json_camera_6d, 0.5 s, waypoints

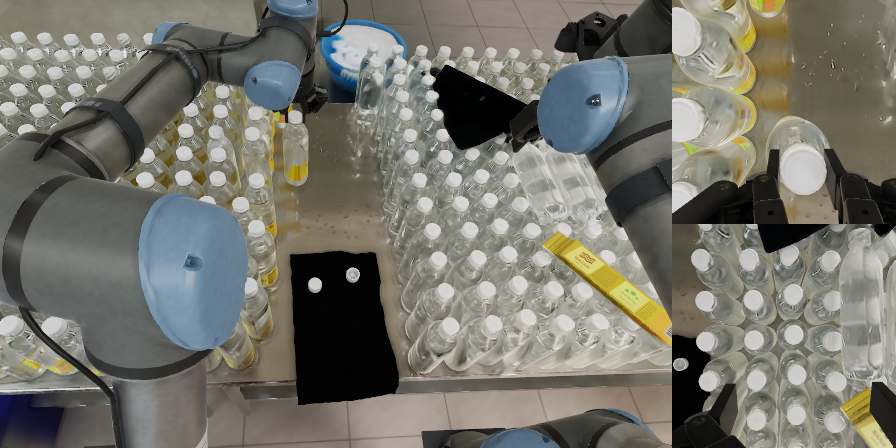R 327 -122 653, -8 33 94, 100 -2 9, 88. L -90 -236 903, -8 34 94, 100 -2 10, 32. Camera 864, 7 -54 -84
{"right": {"position": [0.327, -0.122, 0.653], "rotation": [-0.048, -0.942, 0.332, 0.996, -0.020, 0.088], "gripper": 0.088}, "left": {"position": [-0.090, -0.236, 0.903], "rotation": [-0.051, -0.942, 0.332, 0.995, -0.020, 0.096], "gripper": 0.032}}

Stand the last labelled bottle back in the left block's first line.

{"right": {"position": [0.327, -0.122, 0.653], "rotation": [-0.048, -0.942, 0.331, 0.996, -0.020, 0.087], "gripper": 0.087}, "left": {"position": [-0.121, -0.166, 0.856], "rotation": [-0.051, -0.942, 0.332, 0.995, -0.020, 0.095], "gripper": 0.000}}
